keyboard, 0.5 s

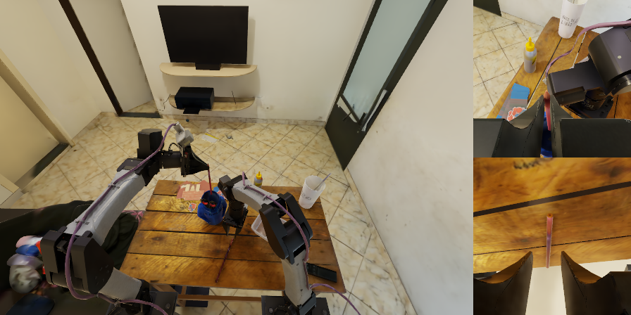R -22 772 329, -6 99 -14, 95 1 -32, 30. L -113 509 463, 94 22 28, 31 -12 -94, 6. Camera 832, 0 71 71, 100 0 0

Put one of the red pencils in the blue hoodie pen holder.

R> d1 w1 l1 x1 L> r1 x6
